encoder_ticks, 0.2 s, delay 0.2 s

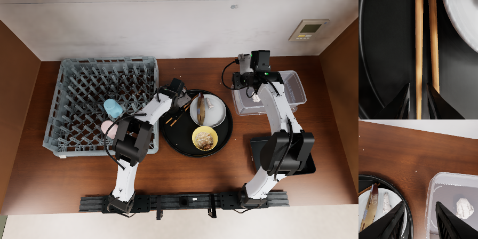R joints -2 110 96 -41 -6 -10, 502 -250 187, 56 9 -82, 18 -98 1, 42. L joints -26 129 95 -45 4 19, 415 30 23, 13 -16 -98, -73 -69 1, 22. Camera 34 29 919, 36 -1 -93, -3 -100 0
2023,3304,3141,1577,1975,1932,42,1757,3513,3133,1531,2091,2266,22

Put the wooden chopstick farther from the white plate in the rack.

2173,3385,3065,1650,2050,2069,42,1758,3525,3138,1518,2088,2268,21
